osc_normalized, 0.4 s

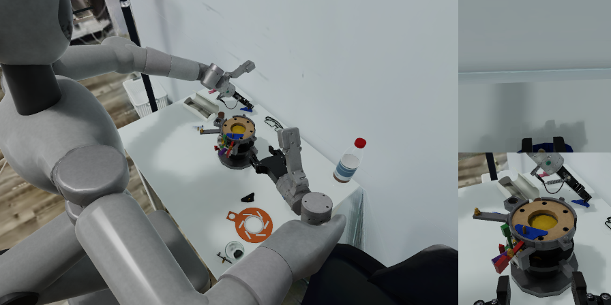R 400 -245 268, 31 90 -31, 95 -33 -1, 49. L 686 127 30, 62 -17 -77, -4 -98 18, 16. Camera 21 -565 878, 39 49 -78, 78 -63 0

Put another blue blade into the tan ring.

[0.000, 0.000, 0.002, 0.000, 0.000, 0.000, -0.41, 0.027, -0.005, -0.028, -0.001, 0.009, -0.008, 0.69]
